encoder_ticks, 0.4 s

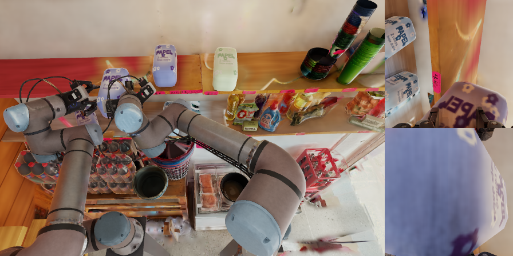R joints 140 -78 90 -157 -120 118, 465 241 457, 83 21 -51, 52 0 85, 0. L joints 102 -110 122 -157 -127 98, 465 371 460, 76 -46 -45, 51 0 86, 48. Camera -160 0 1096, 57 0 -82, -2 -100 -1
3640,1162,3074,265,687,3387,0,3205,798,3436,256,606,3159,48

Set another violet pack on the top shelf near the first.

3609,1180,3032,275,718,3365,0,3185,842,3388,254,617,3148,47
